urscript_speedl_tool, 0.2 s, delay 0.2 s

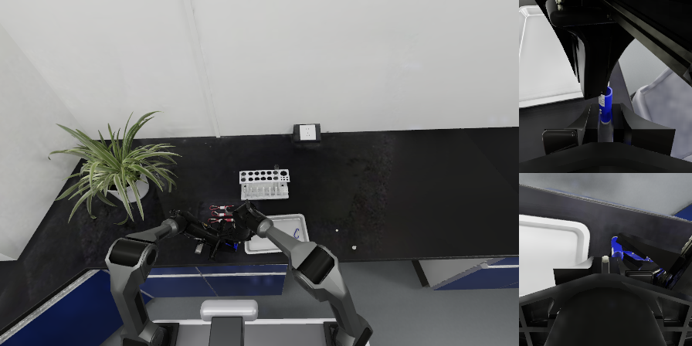R -101 838 363, -18 98 6, -96 -17 -23, 7. L -130 875 351, 74 65 -16, -16 -5 -99, 12. Camera 921, -2 77 63, 100 3 0

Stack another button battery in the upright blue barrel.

speedl(in_tool([0.000, -0.003, 0.006, 0.02, -0.02, -0.01]), a=5) # right
rq_move(244) # right
speedl(in_tool([0.006, 0.003, 0.002, -0.01, 0.01, 0.01]), a=5) # left
rq_move(255) # left
